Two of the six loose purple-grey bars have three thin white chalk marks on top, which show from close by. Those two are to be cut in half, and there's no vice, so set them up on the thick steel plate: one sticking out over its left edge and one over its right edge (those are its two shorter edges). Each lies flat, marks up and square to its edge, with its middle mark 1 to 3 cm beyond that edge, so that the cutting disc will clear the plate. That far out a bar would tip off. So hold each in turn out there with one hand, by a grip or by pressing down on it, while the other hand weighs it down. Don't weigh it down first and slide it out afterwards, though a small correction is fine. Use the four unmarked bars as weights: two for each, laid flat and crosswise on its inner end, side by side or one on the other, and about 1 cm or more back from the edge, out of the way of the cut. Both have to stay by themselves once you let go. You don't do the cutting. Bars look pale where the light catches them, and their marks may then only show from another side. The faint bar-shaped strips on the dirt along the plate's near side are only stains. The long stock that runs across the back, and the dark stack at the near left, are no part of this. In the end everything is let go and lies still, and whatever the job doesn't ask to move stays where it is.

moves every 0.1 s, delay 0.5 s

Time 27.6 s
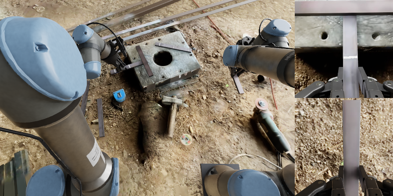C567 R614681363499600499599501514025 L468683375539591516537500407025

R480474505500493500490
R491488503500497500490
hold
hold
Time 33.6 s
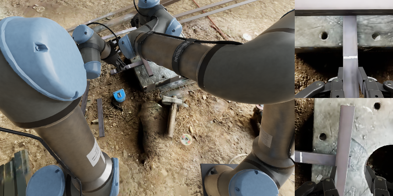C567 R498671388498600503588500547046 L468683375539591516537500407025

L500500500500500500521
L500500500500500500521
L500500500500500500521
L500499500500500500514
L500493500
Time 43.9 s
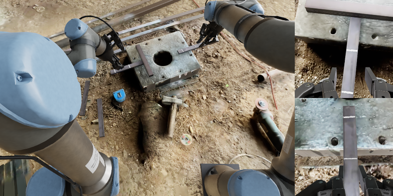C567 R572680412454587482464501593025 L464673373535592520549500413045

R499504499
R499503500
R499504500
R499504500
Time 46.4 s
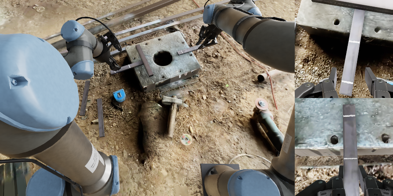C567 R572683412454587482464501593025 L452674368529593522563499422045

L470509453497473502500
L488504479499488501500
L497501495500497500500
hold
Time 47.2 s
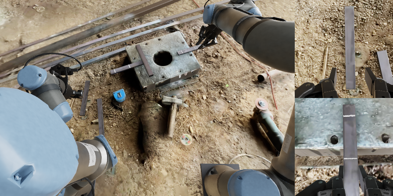C567 R572683412454587482464501593025 L412679328500597522600500501045

L499513508491499498500
L499526516483499498500
L501539521476499498500
L503545522474500500500
L505544518477501501500
L505532512485501502500
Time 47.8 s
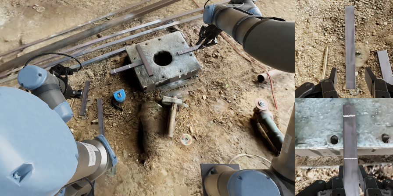C567 R572683412454587482464501593025 L412680329500598520600500501045

L503515505493501501500
L502504501
hold
hold
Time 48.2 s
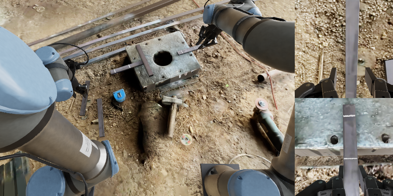C567 R572683412454587482464501593025 L412693336501600492600499502045

hold
hold
L500504500500500500492
L500509500500500500492
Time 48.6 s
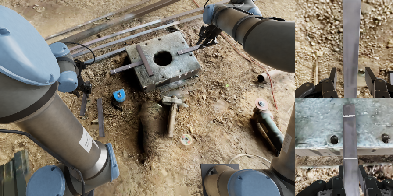C567 R572683412454587482464501593025 L413699338500599483600500501045

L500510500500500500493
L500509499
L500506499
L500505499
L500502500500500500462
L500501500500500500462
L500500500500500500463
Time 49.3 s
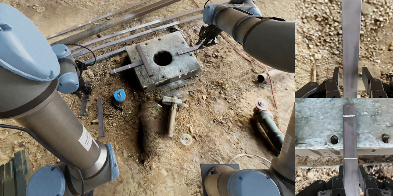C567 R572683412454587482464501593025 L413701338500599483600500501037

L500500500500500500475
L500500500500500500475
L500500500500500500475
hold
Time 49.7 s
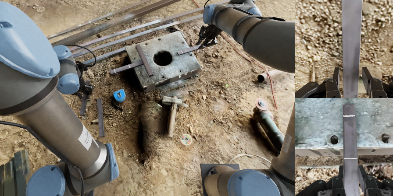C567 R572683412454587482464501593025 L413703338500599483600500501031

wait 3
L500493500
L500486500
L500463500
L500446501
L507443505500492500490
L514453508500484500490
L523461512500479500490
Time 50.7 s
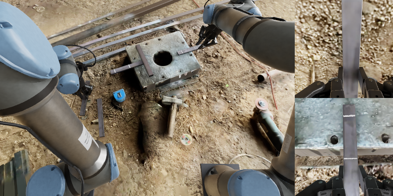C567 R572683412454587482464501593025 L413701338500598483600500501025

L526461513501479500490
L518475510500487500490
L507488504500494500490
hold
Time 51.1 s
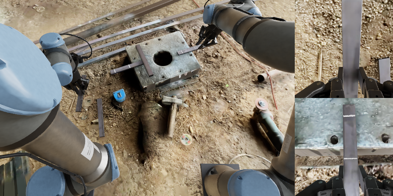C567 R572683412454587482464501593025 L415683339502598482600500510025

hold
hold
L501499503
L505497512
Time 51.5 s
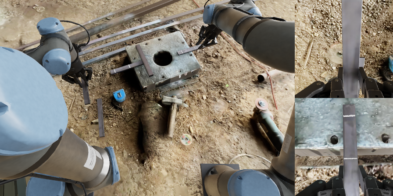C567 R572683412454587482464501593025 L422674342505598483596500528025

L512495527
L521494541501499500490
L530493552
L540493561
L551493567500499500490
L563495570501498500490
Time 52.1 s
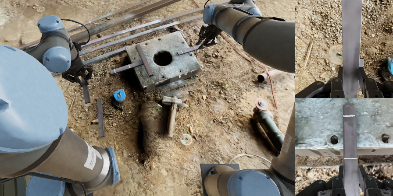C567 R572683412454587482464501593025 L423673345505598483596500528025

L575497569
L587501565500498500490
L598503560
L605506551500498500490
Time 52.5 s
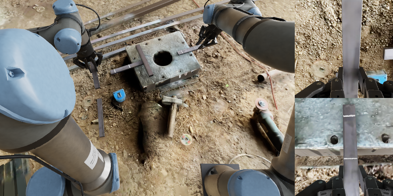C567 R572683412454587482464501593025 L434670364505599484596500529025

L610509540500498500490
L612511529
L610513518499498500490
L604514508
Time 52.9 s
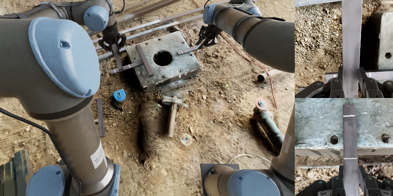C567 R572683412454587482464501593025 L462669389505599485595500531025

L595515499499498499490
L583514494
L569512491
L551510491
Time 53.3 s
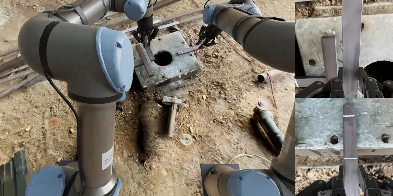C567 R572683412454587482464501593025 L502672403505599485594500534025

L531506493499499500490
L513503497
L504501499
hold
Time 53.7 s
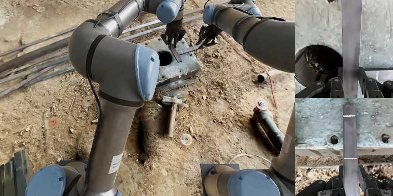C567 R572683412454587482464501593025 L536677403506599484593500536025

hold
hold
hold
hold
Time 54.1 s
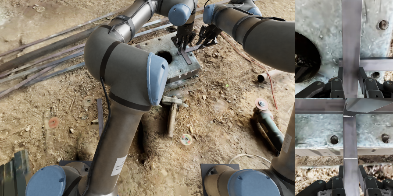C567 R572683412454587482464501593025 L546678401506598484593500536025

hold
L500501500
L501502500
L501503500
L501503500
L501502501500499500490
L501503500
L501502500
L500502500
L500503500
L500502500
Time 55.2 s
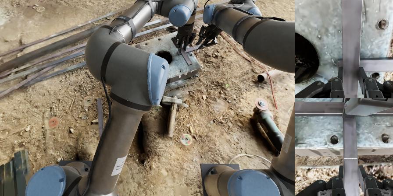C567 R572683412454587482464501593025 L547679401506598484593500536025

L500503500
L500503500
L500504500
L500503500
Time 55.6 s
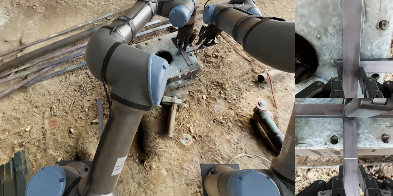C567 R572683412454587482464501593025 L547680401506598483593500537025

L500502500
L500500500
hold
hold
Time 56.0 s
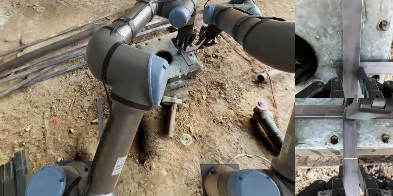C567 R572683412454587482464501593025 L547681401506598483593500537025

hold
L500500500500500500521
L500500500500500500521
L500500500500500500521
L500499500500500500514
L500493500
L500486500
L491474497505505502500
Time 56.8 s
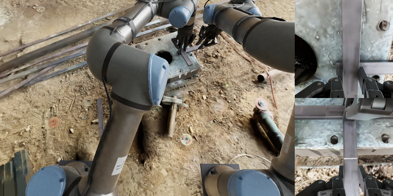C567 R572683412454587482464501593025 L547681401506598483593500537028

L482465494511511504500
L484474495510510503500
L493487498505504501500
L500498501
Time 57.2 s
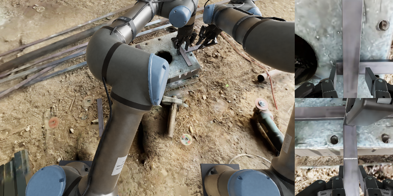C567 R572683412454587482464501593025 L547680401506598483593500537046

hold
L500497501
L499498501
L499498501
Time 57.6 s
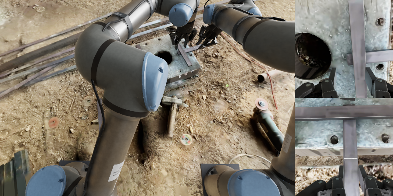C567 R572683412454587482464501593025 L543671400502600492596500528046

hold
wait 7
L497499500
L488496500
L475491500
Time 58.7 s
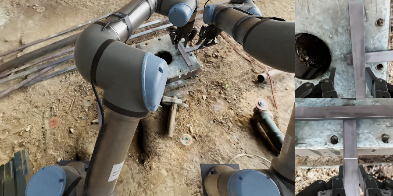C567 R572683412454587482464501593025 L543671400502600492596500529046

L461486499
L448483497501501500500
L437481493
L428480487501502500500
L421479479501501499500
L416482470502501499500
L413484461502501500500
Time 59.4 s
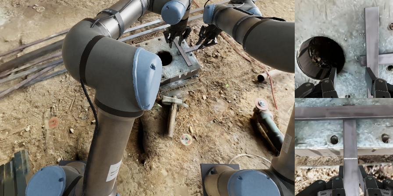C567 R572683412454587482464501593025 L533667400502600493596500528046

L415487453
L417492444501502500500
L421498435502502500500
L427503428
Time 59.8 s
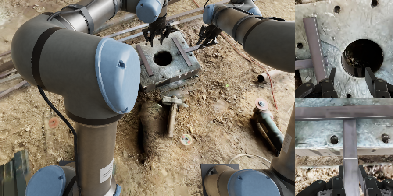C567 R572683412454587482464501593025 L506660394502600494596499527046

L435508423
L444513421501501501500
L453518421
L462522422502502501500
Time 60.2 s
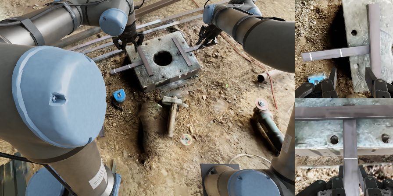C567 R572683412454587482464501593025 L475656376502600496597499525046

L470525426
L478526432
L484525440500501501500
L490523449
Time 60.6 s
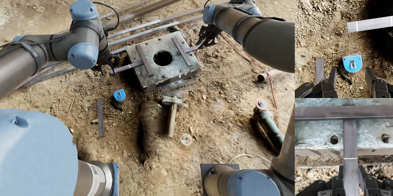C567 R572683412454587482464501593025 L451659348502600498597499523046

L494520459
L497516470
L498510482
L499505493
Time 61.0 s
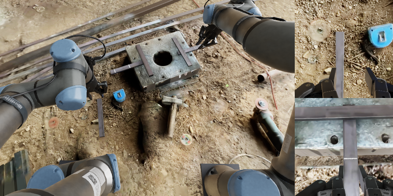C567 R572683412454587482464501593025 L440668321501600499598499522046

hold
hold
hold
hold
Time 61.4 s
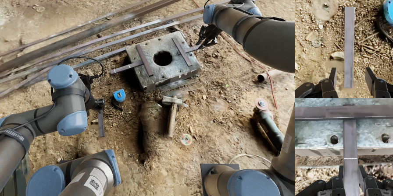C567 R572683412454587482464501593025 L438675307500600499598500521046

L500504501
L500513505495500499500
L500527508490501498500
L501540511486501497500
L501547509486501497500
L502545506487501497500
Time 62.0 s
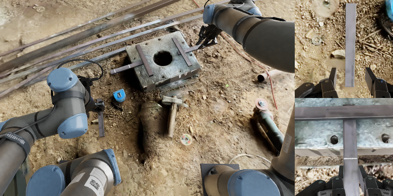C567 R572683412454587482464501593025 L438676306500600499598500521046

L502532503491501498500
L501515501496500499500
L500504500
hold
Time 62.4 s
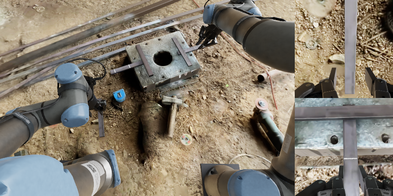C567 R572683412454587482464501593025 L438689309503599485598500520046

hold
hold
L500504500499500500492
L500509500499500500492
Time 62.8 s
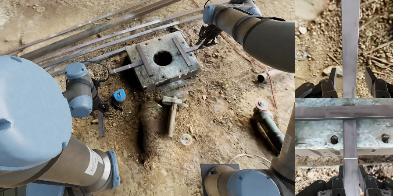C567 R572683412454587482464501593025 L438697310505597477598500520046

L500510501499500500492
L500508500
L500505500
L500504500
L500502500500500500462
L500501500500500500462
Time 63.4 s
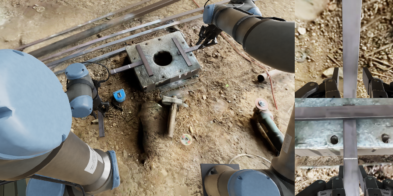C567 R572683412454587482464501593025 L438698310505597477598500520038

L500500500500500500463
L500500500500500500475
L500500500500500500475
L500500500500500500475
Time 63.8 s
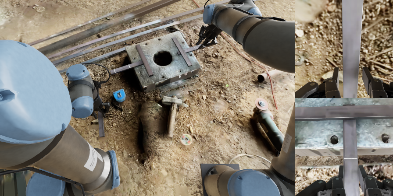C567 R572683412454587482464501593025 L438700310505597476598500520037

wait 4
L500493500
L500486500
L500464500
L500447501
L506443507
L512452512
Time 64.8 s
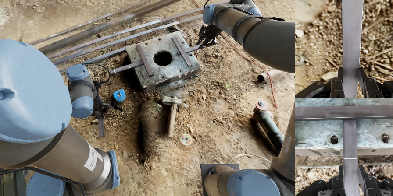C567 R572683412454587482464501593025 L438700310505597476598500520025

L521459518
L524459521
L517474515
L507489506
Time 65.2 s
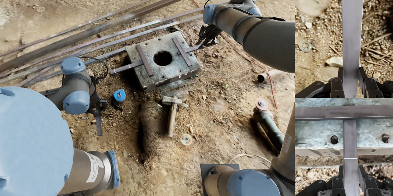C567 R572683412454587482464501593025 L439687310505597476598500520025

hold
hold
hold
hold
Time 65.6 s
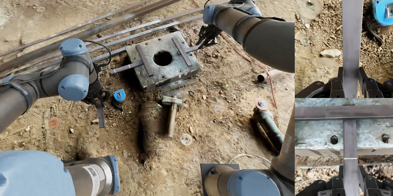C567 R572683412454587482464501593025 L445672316505597476598500520025

L500499503
L502497511
L506493523
L511490535501499501490
L515488546501498501490
L521487555501497501490
L527487563501497501490
L535488568501497501490
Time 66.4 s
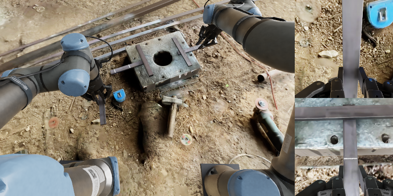C567 R572683412454587482464501593025 L447670319505597477598500520025

L542490572501497501490
L551492573501497500490
L558496572501497500490
L565500569501496500490
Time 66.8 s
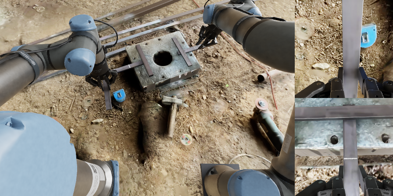C567 R572683412454587482464501593025 L453665336504597478597501522025

L571505565501496501490
L577509558501496501490
L580512551501497500490
L580516542501497500490
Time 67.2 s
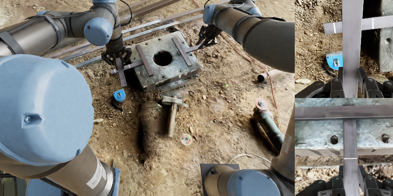C567 R572683412454587482464501593025 L469661363504598480596501526025

L580517534501497500490
L577519526500497500490
L573519519500497499490
L564520512
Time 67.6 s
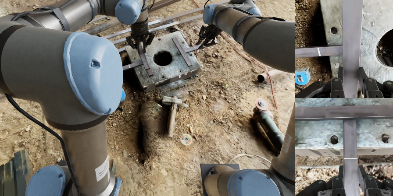C567 R572683412454587482464501593025 L495663386504598482595502531025

L556518506500498500490
L545516503
L534512501500498500490
L521508500
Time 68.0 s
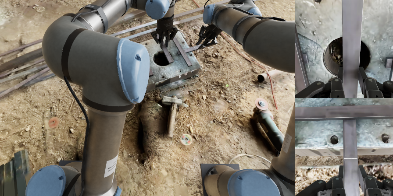C567 R572683412454587482464501593025 L523668398505598483594501534025

L510504499
L503502500
hold
hold
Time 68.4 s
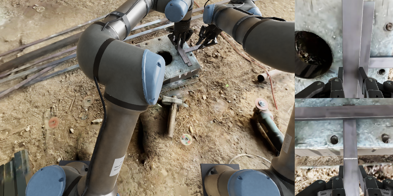C567 R572683412454587482464501593025 L543674401506598484593501537025

hold
hold
hold
hold
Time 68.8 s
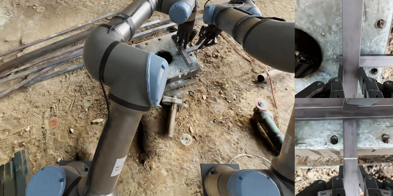C567 R572683412454587482464501593025 L546675401506598484593500537025

hold
L501501501
hold
L501502501
L501502500
L501503501
L501502501
L501502501
L501502501
L501503500
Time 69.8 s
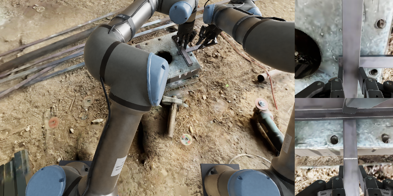C567 R572683412454587482464501593025 L547676401506598484593501537025

L500503500
hold
L500501500
L500502501
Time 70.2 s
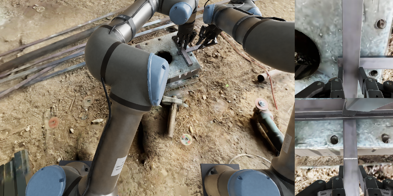C567 R572683412454587482464501593025 L547677401506598484593501537025

hold
L500502500
L500501500
L500502500
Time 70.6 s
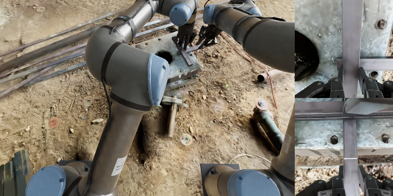C567 R572683412454587482464501593025 L547678401506598484593501537025

L499503500
L500500500
hold
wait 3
L500499500500500500521
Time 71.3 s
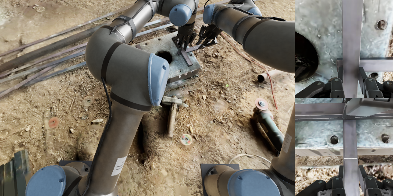C567 R572683412454587482464501593025 L547679401506598484593500537025

L500499500500500500521
L500499500500500500521
L499499500500500500514
L499493500
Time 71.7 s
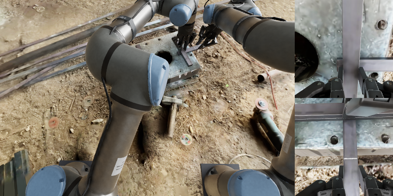C567 R572683412454587482464501593025 L547679401506598484593501537025

L499486500
L493473494505500502500
L487464489510500503500
L479459482513500505500
